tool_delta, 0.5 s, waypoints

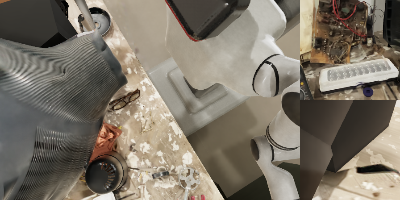R -350 701 458, -36 82 -44, -78 -2 62, 62. L 72 706 -268, -81 57 -12, -13 1 99, 62. Camera 849, 0 98 19, 100 0 0

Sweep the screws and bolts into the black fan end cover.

R437466482494506509492 L472546486496483503490
